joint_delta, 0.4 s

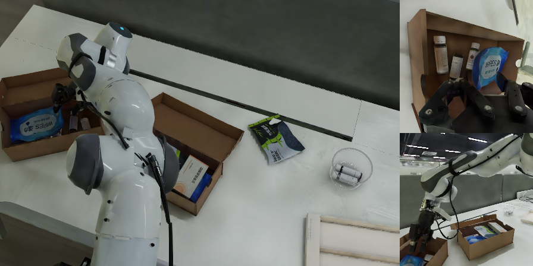R joints 13 69 29 -60 13 113 -20, 558 486 90, -45 46 -76, -48 60 64, 53. Camera -11 -160 1253, 47 17 -86, 34 -94 0

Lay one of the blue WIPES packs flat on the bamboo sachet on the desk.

R514527513496506548480501
